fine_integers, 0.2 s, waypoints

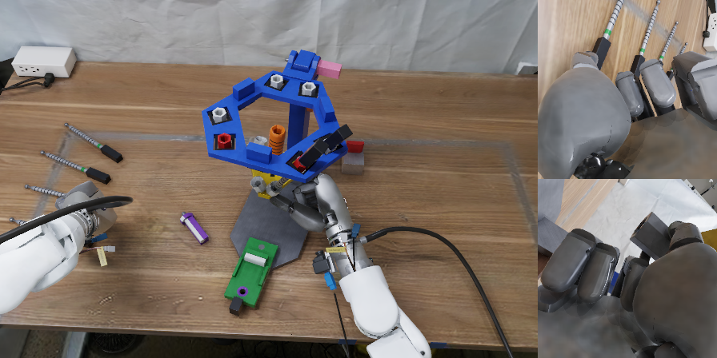R 531 28 162, 27 96 1, -96 27 0, 31, tips -31 -146 235, -29 -188 237, -7 -141 131, 15 -145 126, 32 -144 124. L 475 388 54, 19 66 -73, 96 -27 0, 37, tips -51 137 238, -49 183 238, -18 134 146, 1 139 144, 16 150 121. Camera 2 10 853, 61 3 -79, 5 -100 1
53102,2780,16217,-10007,13165,10062,3147,-3086,-14600,23470,-2853,-18848,23696,-672,-14069,13138,1523,-14518,12635,3171,-14419,12424,47542,38793,5446,-20476,-15533,-8121,3704,-5060,13742,23831,-4874,18267,23839,-1754,13445,14597,130,13852,14352,1613,14965,12141

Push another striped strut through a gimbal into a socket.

53081,2772,16231,-10009,13196,10122,0,-3122,-14526,23490,-2837,-18794,23684,-672,-14069,13138,1521,-14522,12631,3175,-14408,12437,48187,40447,1904,-20482,-15510,-8094,3937,-5050,13772,23825,-4861,18227,23832,-1754,13445,14597,130,13852,14352,1615,14961,12144
